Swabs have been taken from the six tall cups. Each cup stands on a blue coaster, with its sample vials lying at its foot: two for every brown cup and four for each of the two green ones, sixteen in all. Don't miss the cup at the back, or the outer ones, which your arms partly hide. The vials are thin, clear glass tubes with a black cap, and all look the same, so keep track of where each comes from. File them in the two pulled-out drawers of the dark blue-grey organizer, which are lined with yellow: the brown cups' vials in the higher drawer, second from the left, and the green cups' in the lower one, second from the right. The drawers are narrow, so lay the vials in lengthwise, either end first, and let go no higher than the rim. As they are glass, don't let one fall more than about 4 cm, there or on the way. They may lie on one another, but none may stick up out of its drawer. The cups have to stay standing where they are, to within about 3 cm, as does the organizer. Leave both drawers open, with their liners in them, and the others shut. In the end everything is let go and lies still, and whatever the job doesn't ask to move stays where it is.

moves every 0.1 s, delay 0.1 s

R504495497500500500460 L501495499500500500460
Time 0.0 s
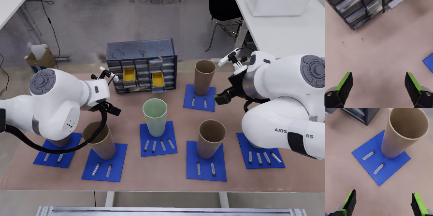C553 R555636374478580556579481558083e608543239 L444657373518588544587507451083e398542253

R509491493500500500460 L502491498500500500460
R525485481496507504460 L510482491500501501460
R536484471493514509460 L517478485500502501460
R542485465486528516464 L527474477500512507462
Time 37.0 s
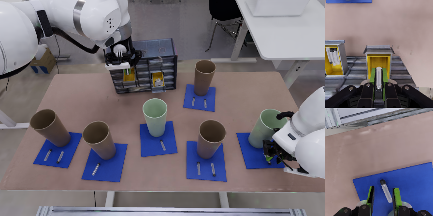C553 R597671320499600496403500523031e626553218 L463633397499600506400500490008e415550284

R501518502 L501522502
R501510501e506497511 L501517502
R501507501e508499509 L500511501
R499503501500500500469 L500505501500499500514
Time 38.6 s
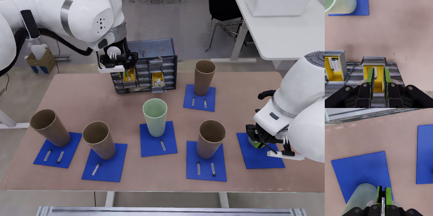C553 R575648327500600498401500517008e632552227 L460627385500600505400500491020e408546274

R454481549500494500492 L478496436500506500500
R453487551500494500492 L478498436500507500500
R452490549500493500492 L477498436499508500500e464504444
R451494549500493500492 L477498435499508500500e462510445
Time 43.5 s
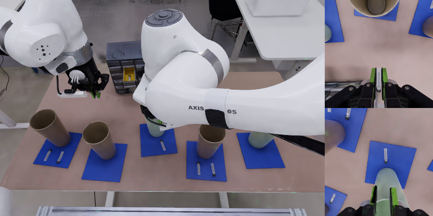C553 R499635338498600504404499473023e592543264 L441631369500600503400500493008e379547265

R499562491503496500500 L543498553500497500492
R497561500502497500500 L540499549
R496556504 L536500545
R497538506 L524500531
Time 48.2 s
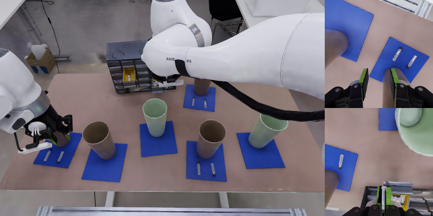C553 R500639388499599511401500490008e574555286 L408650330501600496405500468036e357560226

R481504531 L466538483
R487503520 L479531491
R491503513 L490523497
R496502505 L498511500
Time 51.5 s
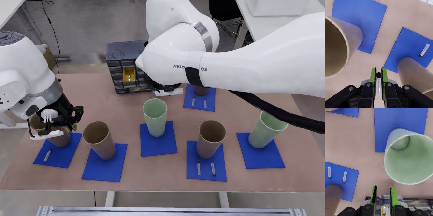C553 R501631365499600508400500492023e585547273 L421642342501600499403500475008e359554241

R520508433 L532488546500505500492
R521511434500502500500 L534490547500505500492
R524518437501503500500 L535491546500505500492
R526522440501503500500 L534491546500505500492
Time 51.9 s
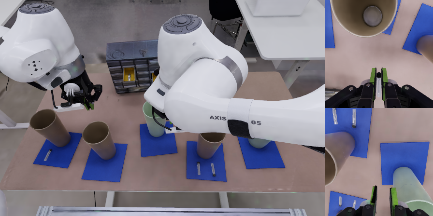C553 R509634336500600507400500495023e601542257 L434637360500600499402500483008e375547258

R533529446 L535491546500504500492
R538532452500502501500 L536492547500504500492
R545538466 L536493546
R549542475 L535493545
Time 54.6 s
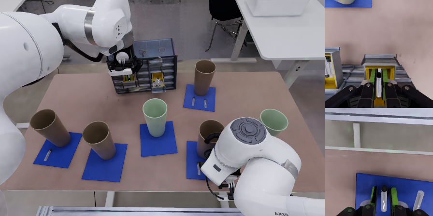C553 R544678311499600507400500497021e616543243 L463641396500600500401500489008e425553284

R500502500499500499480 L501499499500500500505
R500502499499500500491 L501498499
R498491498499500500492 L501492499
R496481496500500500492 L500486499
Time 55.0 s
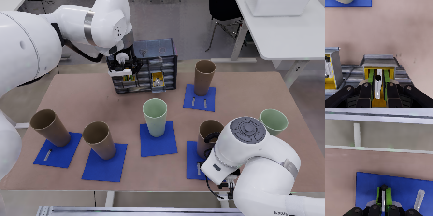C553 R544677312500600507400500497008e617544242 L464641397500600500401500489012e423552284

R485461493500500500492 L499477499
R476451490 L499474499e489496500
R463448496 L492478490e482492494
R458451504500499500492 L485484482
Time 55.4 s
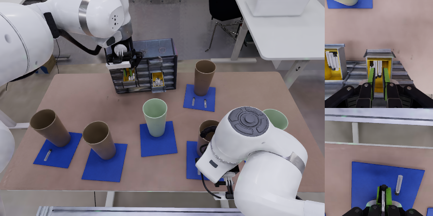C553 R537662310499600508400499497008e622545238 L463633396500600500401500489012e420551283

R455458519501499500492 L472493465500500499523
R456462528501499500492 L463499454500499500523
R459467540502498500492 L455504446501498499520
R460470546503498500492 L454505446501497499511
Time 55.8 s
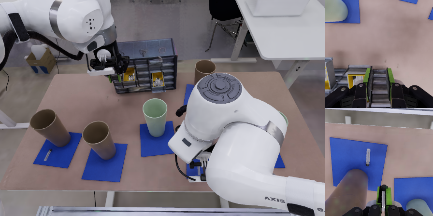C553 R518644319497599511400498495008e613543245 L451630382500600499401500488029e404545272

R462475549503498500492 L455507445501496500500
R462478549502498500492 L456508445501496500500
R462481552502498501492 L459509444501496500500
R463484554503498501492 L459510443501495500500
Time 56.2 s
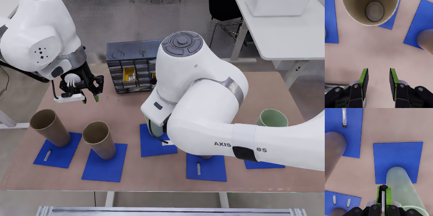C553 R502634339496599515400497493008e598542258 L432633359500600499402500482036e379545253

R463489554503498500492 L459514444501495501500
R463491554502499500492 L458516445501496500500
R462493555502499500492 L454524451500496500500
R463495556502498500492 L451528457501496500500
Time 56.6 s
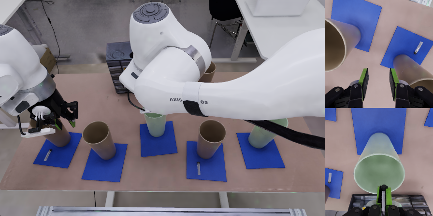C553 R487630362494598520401495491008e582548273 L414640336500600499403500475036e363555230

R462497555 L449535471501497500500
R462498556501499500492 L447539480501498500500
R465498553 L451543494
R468500546 L457544502
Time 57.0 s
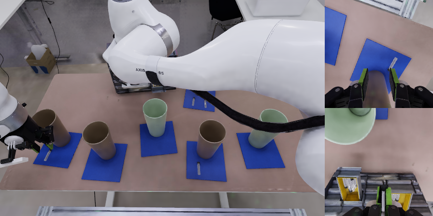C553 R472630386493597523401495489008e566561289 L393655325500600499404500471036e360566212

R481499526 L477526504
R488501515 L490518503e492499509
R491503511 L496516502e488501509
R492503509 L496515501
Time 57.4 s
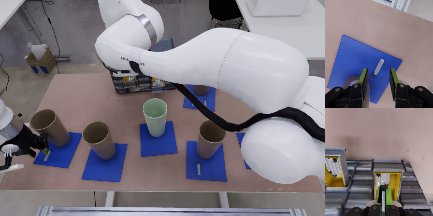C553 R465631397493597523401496489008e557575299 L384666325500600500404500471036e361565212

R496503504 L498505502
R500497497 L498498501
R501496496 L498499499
R500500498 L498499499
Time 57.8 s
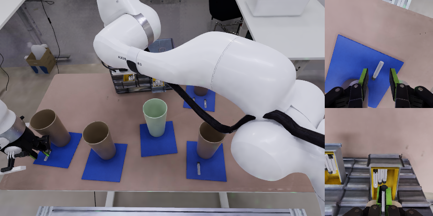C553 R463632399493597523401496489008e555579301 L384669326500600500404501471036e359565214

R499501499
hold
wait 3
R499507500 L500509500
R498515501499501500492 L500519500
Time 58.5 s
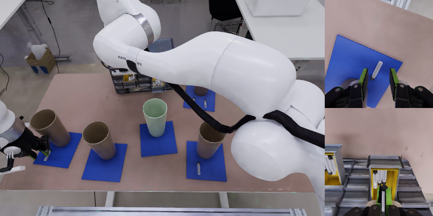C553 R463632399493597522401496489008e555579301 L383669325500600500404500471036e360565214

R498521502 L500523501
R499521502 L500519502e494496513
R500515500 L500511502e491502507
R501510499 L501508501
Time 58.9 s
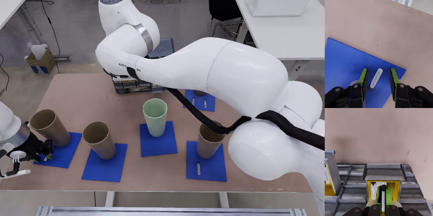C553 R463641399493598521401496489008e554580302 L383677325500600499404500471036e360562218

R501503499501500500514 L501503501501500500464
R500501500501500500505 L500502501500500500464
R500499500501501500505 L500501501500500500467
L500501501500500500477e492505500
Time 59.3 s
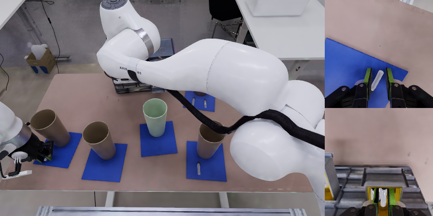C553 R463642399493597522401495489014e554580301 L383678325500600500404500471018e358563219

R500493500 L503492499500500500486e490512492
R501487500 L505483498500500500492
R501478499 L514469494500499500492
R501474499 L524462490500499500492
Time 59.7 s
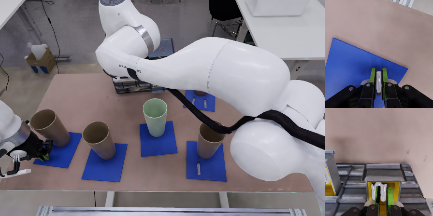C553 R463638399493597522401495490012e555579301 L385673325500600500404500471008e355566216

R506478488 L538459492500501500492
R512484477 L544460496500502500492
R523492458499500500510 L546461511500503501492
R518496469499501500510 L526477511
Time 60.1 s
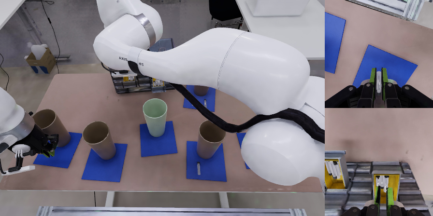C553 R467629390494597521401496490014e560570295 L403655324501600501403501474008e352570215

R522500462499501500508 L524479517
R526502453498502500500 L530477526500502499492
R536499435498503500500 L540468540501504500492e511468554
R538499434498504500500 L539476546500504501492
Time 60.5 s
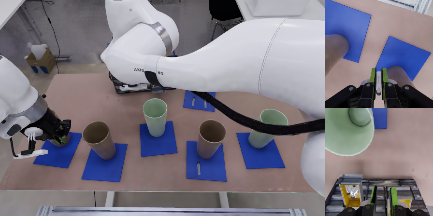C553 R478628370495598518400496493023e572555282 L415645334500600502403500478008e354561230

R535506440497504499500 L536480547500504500492
R535513442496504499500 L533484548500504500492
R536513440496504499500 L534486550500504500492
R538520442497504499500 L537489550500503500492
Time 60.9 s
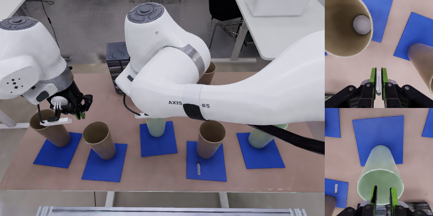C553 R491631349497599514400498499023e587545267 L428638351500600502401500483008e365550249

R536526445497504499500 L536489549500503500492
R536535451497504500500 L536490549500503500492
R537538455498503500500 L538491549501503500492
R541542462499502500500 L538492549
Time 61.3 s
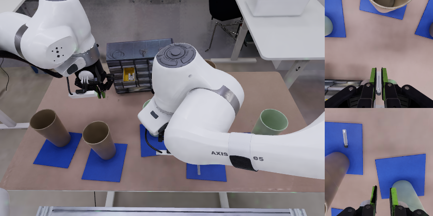C553 R509644325500600508400500505023e602542254 L446634374500600503401500488008e390545267

R543543465499502500500 L538492548500501500492
R543543475 L533493544
R541542482 L530494538
R527534492 L519495526
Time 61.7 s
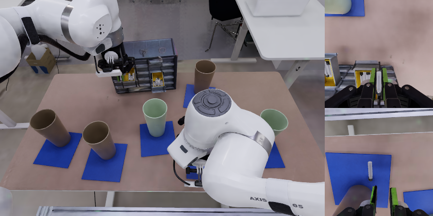C553 R527662313501600506400500507023e611542247 L461632392499600504401500489008e415548277

R514527498 L511497518
R502512502 L504499507
R501505502 L501499502e498501504
Le495499502
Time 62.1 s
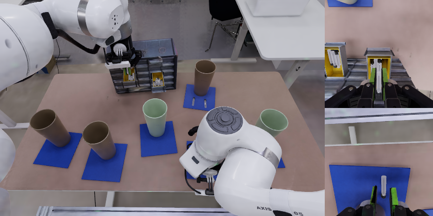C553 R530669312500600507400500507023e611542247 L464632396500600503401500489008e423551281

L499498500
hold
hold
hold
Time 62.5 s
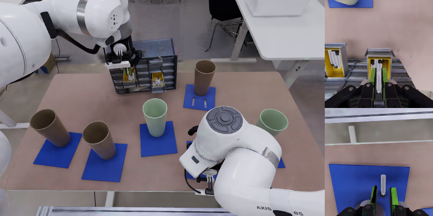C553 R530669313500600507400500507023e611542247 L464631396500600503401500489008e422551281

hold
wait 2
R500509500 L500506501
R500518501 L500513501
R499522502 L500520501
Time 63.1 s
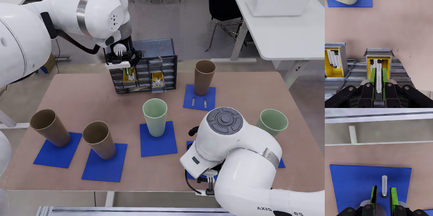C553 R531671312501600507400500506023e611542247 L463633396499600503401500489008e423551281

R498518503 L501522501
R498510502 L501517501
R499507501 L501511501
R499504500500500500477 L502505500500501499514e494500504
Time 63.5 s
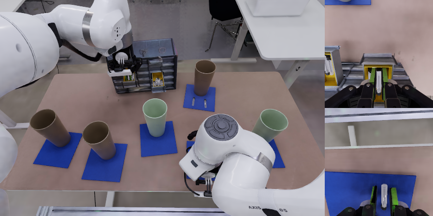C553 R531677313500600507400500506023e606542251 L463640396499600504401499489008e424552282

R499502500500500500477 L501503500500501499505e493499504
R499502500500500500480 L499500501500500500505
R499502500500500500491 L500498499
R498490500500500500492 L501493499
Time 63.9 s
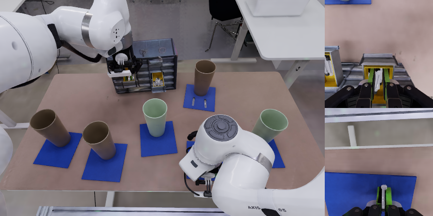C553 R530678313500600507400500506008e607542251 L463641396500600504401500490013e422551283

R496479499500500500492 L500488500
R487459500500500500492 L499479499
R478448500 L499475499
R468444508500499500492 L496477497
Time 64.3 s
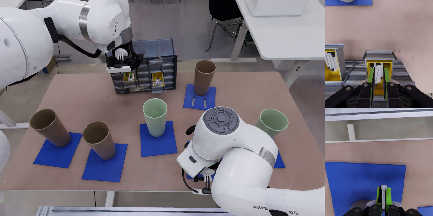C553 R527666314500600508400499506008e610542248 L464635397500600504401500490013e421551282

R465446516500498500492 L492483496e487496498
R464453528501497500492 L483489492500499500540e480492493
R465457537502497501492 L475490489500497500540
R466464546503497501492 L467492484501495500540
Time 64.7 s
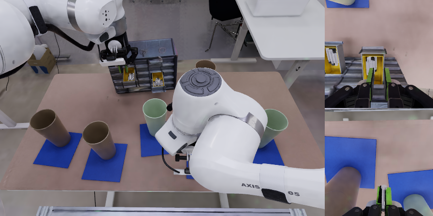C553 R513644322498599510400498503008e607542250 L459627395499600504401500488021e415549280

R467469550503496501492 L464493483501494501540
R464477553503496500492 L462494483502492501540
R463482555503496500492 L461495483502491501539
R463488556503496500492 L461496483503491500531
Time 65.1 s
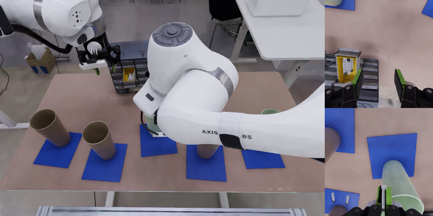C553 R498633343496599516400496497008e594543261 L443624388498600505403499477056e402545272

R463490556503496501492 L460496483503491500522
R463494557503497501492 L459496483502492500513
R462496558502497500492 L461496483502493501500
R462498558502497500492 L464496483501495501500
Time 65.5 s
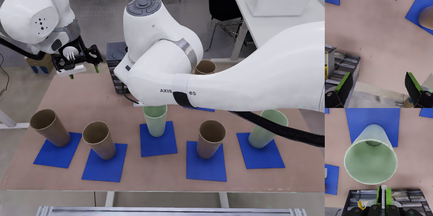C553 R481630370493598521400495492008e576552279 L424622381497600509407500464083e387544261

R462498558 L466496483501497500500
R465499553 L472497487
R467500548 L477498490
R479499528 L490500495
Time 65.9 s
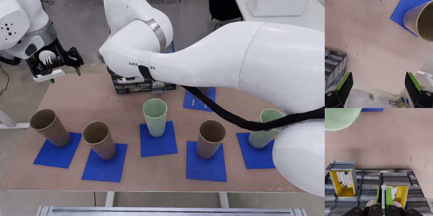C553 R469630390493597522401495491008e563565293 L412620376497599510408501461083e379545255

R487502516 L494500497
R490503512 L494501497
R492504510 L495500497
R496503505 L498500498
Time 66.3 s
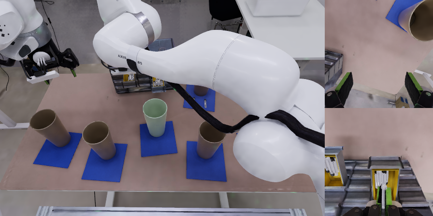C553 R463632400493597522401495491008e555579301 L409620375496599510408501461083e378545253

R499497498
R500496497
R499501498
R499501499
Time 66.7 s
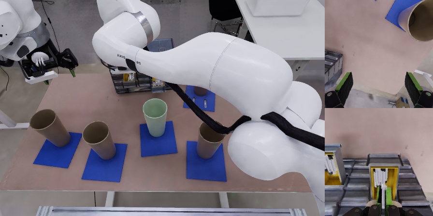C553 R463632399493597521401495491008e554581302 L409620375497599510408501461083e377545252

hold
hold
hold
hold
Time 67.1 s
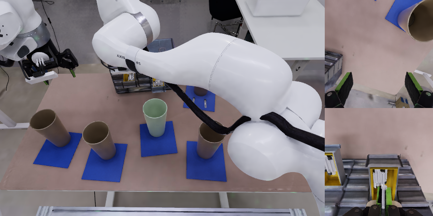C553 R463632399493597521401495490008e554581302 L409620375496599510408500461083e377545253

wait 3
R499507500
R499513500
R499520500
R500521500
R501516500
